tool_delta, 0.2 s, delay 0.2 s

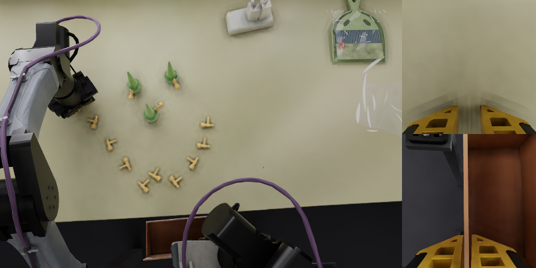R 22 762 -71, -50 87 -4, -9 0 100, 3. L -258 870 248, 0 100 0, 81 0 58, 14. Camera 882, 2 98 20, 100 -2 0

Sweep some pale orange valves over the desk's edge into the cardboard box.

R477492586496497503499 L501501498500501500499
